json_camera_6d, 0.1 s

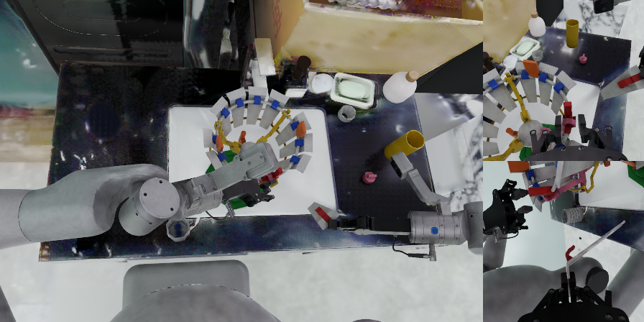R 177 123 701, -96 2 29, 28 30 91, 2. L 45 30 695, 70 -15 70, 41 88 -22, 22. Camera 881, 15 -30 -94
{"right": {"position": [0.177, 0.123, 0.701], "rotation": [0.068, -0.952, 0.297, 0.279, 0.304, 0.911], "gripper": 0.002}, "left": {"position": [0.045, 0.030, 0.695], "rotation": [0.586, -0.444, -0.678, 0.414, 0.883, -0.221], "gripper": 0.022}}

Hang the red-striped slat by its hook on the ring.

{"right": {"position": [0.147, 0.091, 0.692], "rotation": [0.094, -0.904, 0.418, 0.083, 0.425, 0.901], "gripper": 0.000}, "left": {"position": [0.045, 0.030, 0.694], "rotation": [0.585, -0.445, -0.678, 0.414, 0.883, -0.221], "gripper": 0.022}}
